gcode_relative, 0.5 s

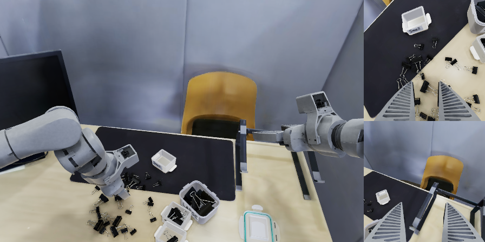R 595 -211 290, 70 32 -64, 42 -91 0, 88. L 500 226 76, 36 -5 -93, -69 -68 -23, 52. Camera 20 12 800, 76 5 -65, 9 -100 3

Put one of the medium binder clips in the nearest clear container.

T1 G91 G1 X0.0 Y0.0 Z0.0 A0.0 B0.0 C0.0 S90.2
T2 G91 G1 X34.2 Y-2.6 Z-17.8 A1.5 B10.0 C-10.3 S38.8
